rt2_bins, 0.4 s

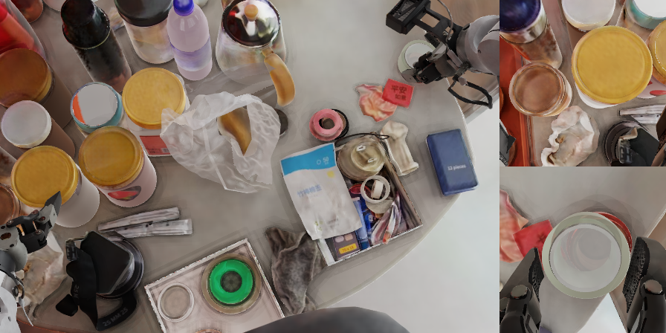R 533 -432 48, 37 21 -91, 50 -86 1, 70. L 456 235 208, 79 -13 -59, -15 -99 0, 121. Camera 190 -16 1019, 25 -8 -96, -31 -95 0

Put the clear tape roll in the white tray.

0 128 129 152 128 128 128 157 128 128 128 128 128 128 0
